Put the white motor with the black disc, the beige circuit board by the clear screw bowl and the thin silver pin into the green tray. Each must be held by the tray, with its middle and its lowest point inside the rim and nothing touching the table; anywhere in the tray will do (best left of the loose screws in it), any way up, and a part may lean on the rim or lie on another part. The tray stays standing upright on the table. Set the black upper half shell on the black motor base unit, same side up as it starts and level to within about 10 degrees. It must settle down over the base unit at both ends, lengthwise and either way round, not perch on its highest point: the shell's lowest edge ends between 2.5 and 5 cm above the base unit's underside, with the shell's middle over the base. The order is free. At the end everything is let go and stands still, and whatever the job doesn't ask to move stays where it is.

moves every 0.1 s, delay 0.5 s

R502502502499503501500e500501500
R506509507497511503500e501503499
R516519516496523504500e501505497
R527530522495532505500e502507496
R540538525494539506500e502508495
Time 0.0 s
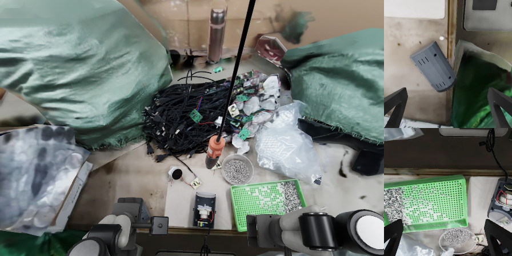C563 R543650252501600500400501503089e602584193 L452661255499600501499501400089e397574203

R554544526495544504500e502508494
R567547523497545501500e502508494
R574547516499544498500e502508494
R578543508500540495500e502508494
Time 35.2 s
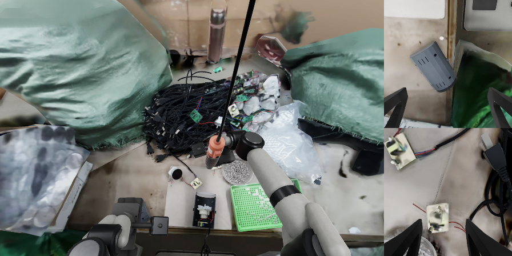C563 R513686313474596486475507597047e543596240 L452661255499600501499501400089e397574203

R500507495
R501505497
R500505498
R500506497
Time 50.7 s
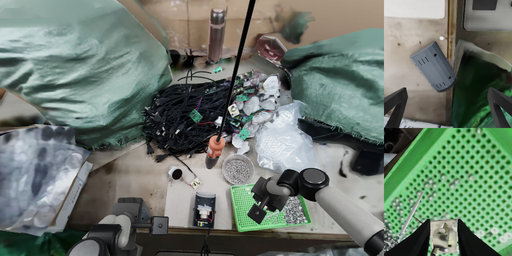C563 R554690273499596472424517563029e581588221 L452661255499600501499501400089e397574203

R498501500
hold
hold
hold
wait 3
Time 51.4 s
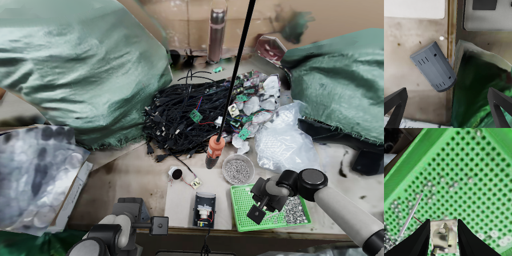C563 R554691272499596472424517562029e581589221 L452661255499600501499501400089e397574203

R500500500500500500515
R500500500501500500515
R500500499500500500511
hold
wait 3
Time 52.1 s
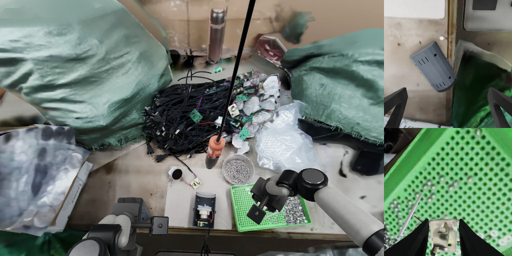C563 R554691273498596473424517563041e581589221 L452661255499600501499501400089e397574203

R501482500
R501463500
R512452503
R526453504
R538461499
R545466497
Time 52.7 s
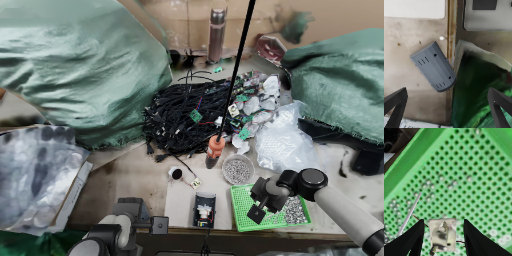C563 R553689272498596471423517562042e582586220 L452661255499600501499501400089e397574203

R546466498
R547465501
R547465500
R546466499
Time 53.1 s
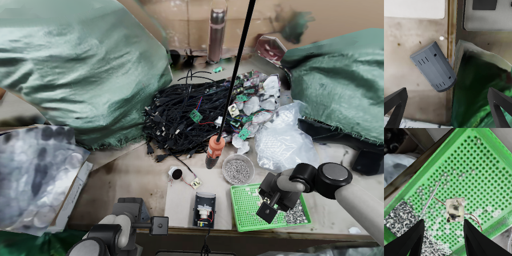C563 R560672272498596472423517562042e586578215 L452661255499600501499501400089e397574203

R546466499
R546466499
R545466499
R545467498
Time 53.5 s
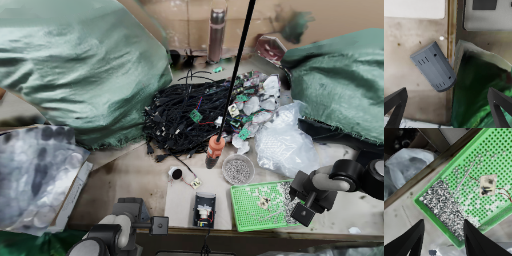C563 R578659270498596472423517562042e589571210 L452661255499600501499501400089e397574203

R526480499
R507494500e495495504
R495500502e494496504
R496499503
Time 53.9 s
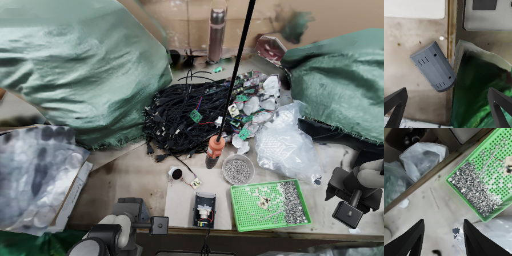C563 R596646269498596471423517562042e590568208 L452661255499600501499501400089e397574203

R498497504
R498498503
R499499501
hold
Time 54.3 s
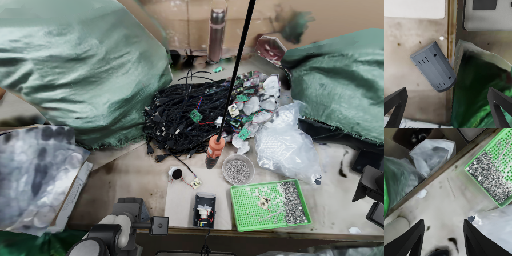C563 R603642267499596470424519563042e590567208 L452661255499600501499501400089e397574203

hold
hold
L501501503500501500500e501501502
L504504513501504499500e502505507
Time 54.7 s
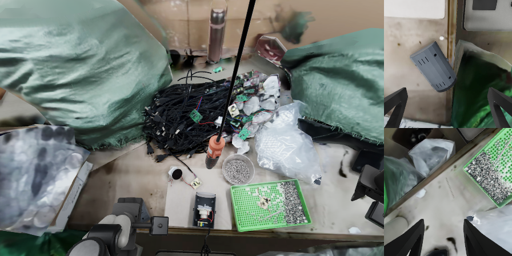C563 R603641268499596472424517563042e589567209 L452661255499600501499501400089e397574203

L510507526502508498500e505510514
L515510538503512497500e508514520
L520511546504516497500e511518525
L523513548503518497500e514521528
L526514549503520498500e518523530
L527515548502521499500e522524531
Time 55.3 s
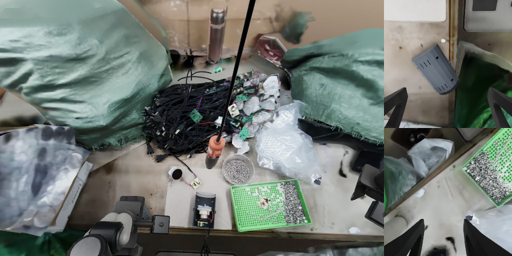C563 R603641268498596472424517563042e589567209 L454662260501600502494502400089e398576206

L528515543501521500500e525524531
L527515537500521502500e527523529
L525515531498520503500e528521526
L522514524497518503500e528519523
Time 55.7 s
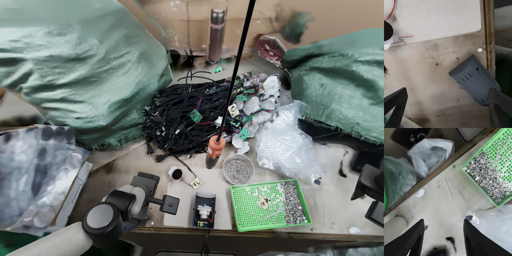C563 R603641268498596472424517563042e589567209 L461667279505600506470508405089e403583215

L518513518497516503500e526515519
L515512512497513503500e522512515
L511509507498510503500e518509511
L508505504499506502500e511506506
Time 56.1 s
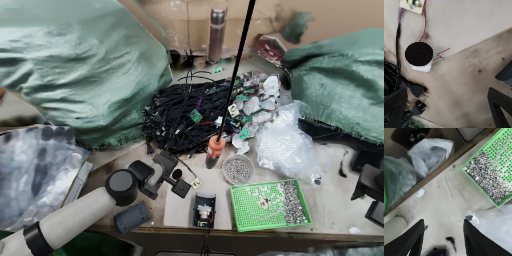C563 R603641268498596472424517563042e589567209 L471673295504600505443506418089e413591226

L503502502e505503503
hold
hold
hold
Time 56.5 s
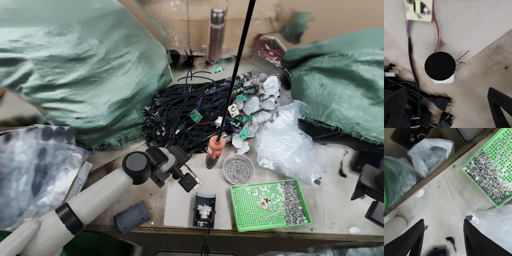C563 R603641268498596472424517563042e589567209 L476678300501600501429501430089e421596232

hold
hold
hold
hold
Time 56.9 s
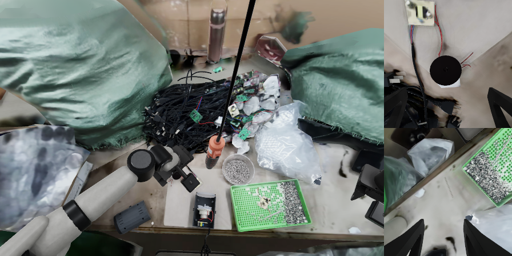C563 R603641268498596472424517563042e589567209 L477678301500600501427501431089e423597233

L500509501499500500476
L500517501499500499476
L501520500499499499488
L503512500
L504507502
L503507503
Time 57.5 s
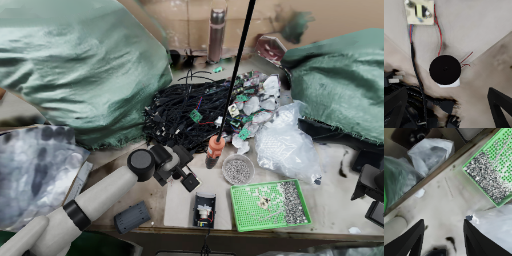C563 R603641268498596472424517563042e589567209 L477679301500600501427500432078e424598233

L502508502
L502508500
L502507501
L502506501
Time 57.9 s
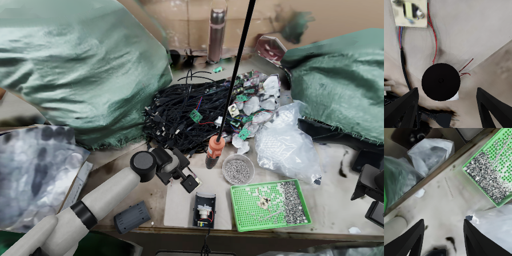C563 R603641268498596472424517563042e589567209 L476685301499600498428498431064e426601233

L502506501
L502505501
L502503502
L502501502
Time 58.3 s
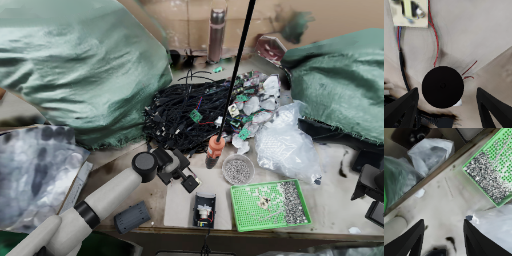C563 R603641268498596472424517563042e589567209 L476688301499600499428499431064e427602234

L502500502
L502500502
L502499502
hold
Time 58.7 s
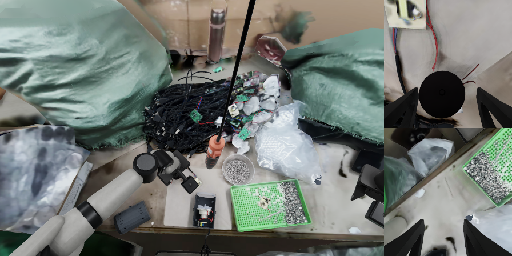C563 R603641268498596472424517563042e589567209 L476690301499600499428498431064e427603234

hold
hold
L500500500500500500460
L500500500500500500460
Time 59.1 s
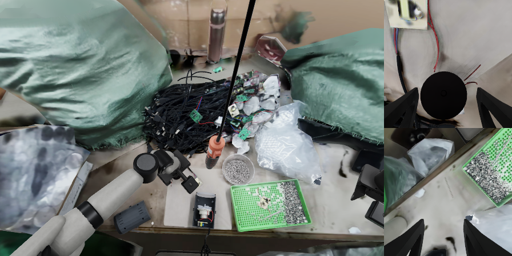C563 R603641268498596472424517563042e589567209 L477690301500600499428499431064e428603234

L500500500500500500460
L500500500500500500464
L500500500500500500464
L500500500500500500464
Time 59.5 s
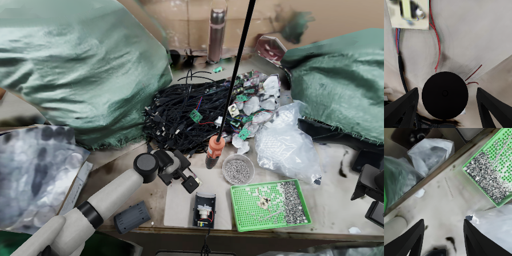C563 R603641268498596472424517563042e589567209 L477690301500600499428500431051e428603234

L501481496
L502462491
L502461481
L499472474500501502490
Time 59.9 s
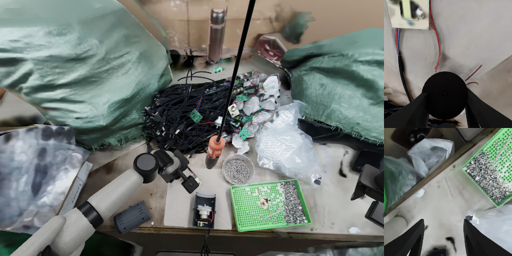C563 R603641268498596472424517563042e589567209 L477690301500600499428500431037e427603234

L499484465498501502490
L498493474
L501491478499500501490
L506487473
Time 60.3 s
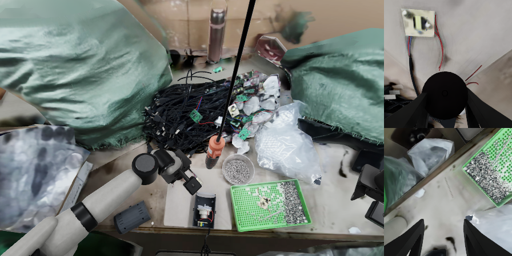C563 R603641268498596472424517563042e589567209 L480678299502600502427503431037e423599232

L512485464499502501490
L506492476
L510494481
L517495481498500502490
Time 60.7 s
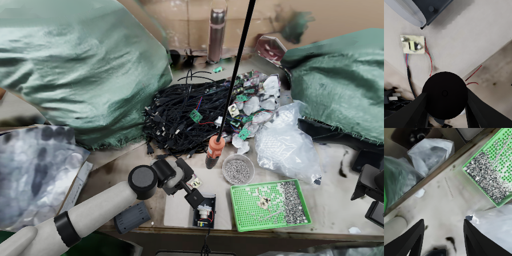C563 R603641268498596472424517563042e589567209 L481674289501600501427502432037e417593229

L529493473498503501490
L522495482
L523497488
L527499490
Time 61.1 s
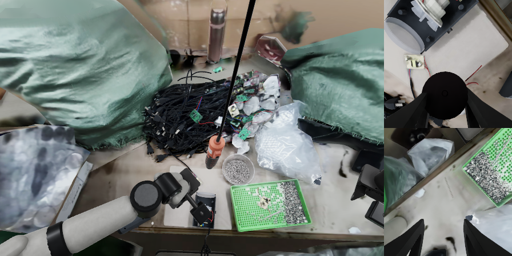C563 R603641268498596472424517563042e589567209 L485670280501600502426502432037e415590228

L536499487499502501490
L526499489
L523500493
L526502495
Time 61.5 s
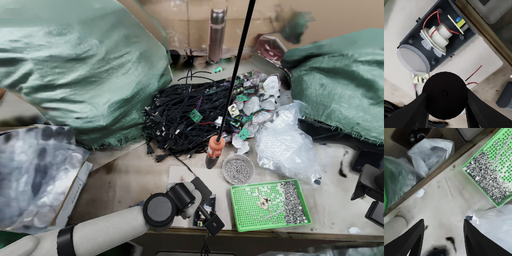C563 R603641268498596472424517563042e589567209 L494668273502600500425501433037e419591230

L536502493499502501490e531502514
L527501492499503501490e523498510
L525501497
L529502502500500501490
